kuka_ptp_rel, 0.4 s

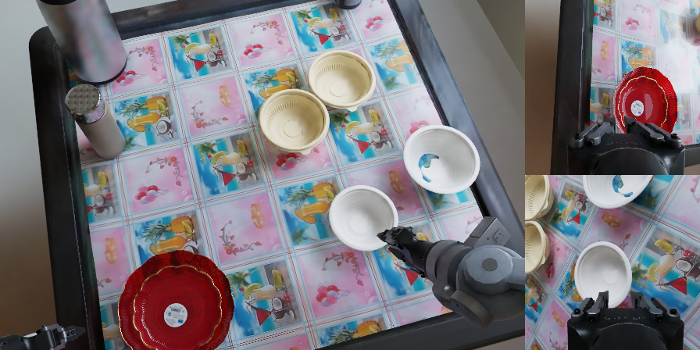R joints -45 3 -44 135 145 28 29, 295 -265 86, 47 14 -87, -73 -49 -47, 33. L joints 51 23 28 -129 -123 27 -3, 261 290 165, 22 -41 -89, 2 -91 42, 15. Camera 98 24 1038, 37 -9 -92, -25 -97 0

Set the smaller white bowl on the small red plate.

R: PTP_REL {A1 -0.46, A2 -0.82, A3 -0.34, A4 -1.66, A5 1.35, A6 -1.50, A7 -2.47}
R: GRIP(33.7)
L: PTP_REL {A1 3.95, A2 1.04, A3 -2.80, A4 0.00, A5 -0.43, A6 -1.52, A7 1.12}
L: GRIP(14.7)
